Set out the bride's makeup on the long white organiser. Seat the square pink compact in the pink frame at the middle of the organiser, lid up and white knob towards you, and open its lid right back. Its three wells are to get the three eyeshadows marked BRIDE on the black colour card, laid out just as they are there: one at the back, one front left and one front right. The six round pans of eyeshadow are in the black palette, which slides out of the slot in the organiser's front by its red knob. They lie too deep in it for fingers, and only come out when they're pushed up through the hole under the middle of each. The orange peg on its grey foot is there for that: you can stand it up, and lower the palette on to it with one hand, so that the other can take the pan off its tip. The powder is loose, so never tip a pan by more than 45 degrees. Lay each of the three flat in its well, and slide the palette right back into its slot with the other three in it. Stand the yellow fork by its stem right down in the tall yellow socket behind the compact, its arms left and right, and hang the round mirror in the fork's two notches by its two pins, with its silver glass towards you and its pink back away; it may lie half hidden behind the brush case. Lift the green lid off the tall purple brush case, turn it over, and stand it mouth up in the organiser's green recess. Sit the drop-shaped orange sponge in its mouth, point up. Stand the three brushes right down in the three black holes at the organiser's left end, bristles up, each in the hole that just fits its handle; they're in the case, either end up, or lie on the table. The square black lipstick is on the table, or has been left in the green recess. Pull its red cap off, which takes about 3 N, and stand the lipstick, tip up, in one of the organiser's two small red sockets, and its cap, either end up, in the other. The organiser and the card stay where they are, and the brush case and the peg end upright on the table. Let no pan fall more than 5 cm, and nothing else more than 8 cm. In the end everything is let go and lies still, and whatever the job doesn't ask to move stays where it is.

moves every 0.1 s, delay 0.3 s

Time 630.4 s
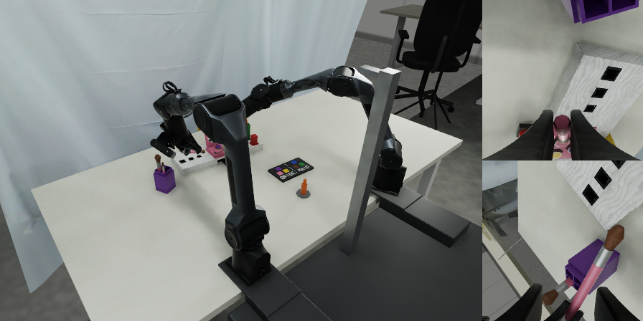C533 R472643504418557492555573460033 L456649487509590543420481557010

L503501502502495494491
L504502501501498496491
L504502500500498497491
L504502500
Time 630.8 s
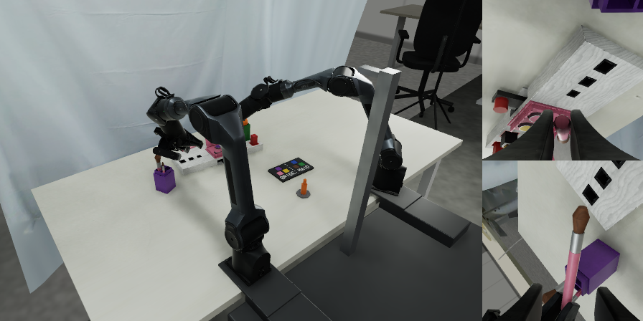C533 R472643504418557492555573460033 L455648489515584552409491540010

L504502500
L504501500
L503500501
hold
